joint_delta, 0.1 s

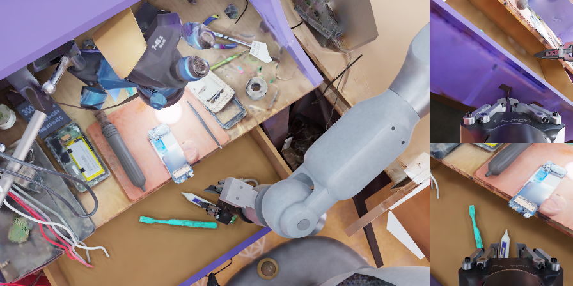R joints 12 61 -83 119 106 -11 58, 364 58 -25, 44 32 -84, 58 -82 0, 28. L joints 118 -62 -22 -115 -55 -5 11, 212 139 -78, 78 -42 -46, -1 -74 67, 6. Camera 226 121 1025, 21 -14 -97, -55 -83 0

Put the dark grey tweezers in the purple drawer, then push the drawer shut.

R504471560539568532590501 L500500500500500500500494
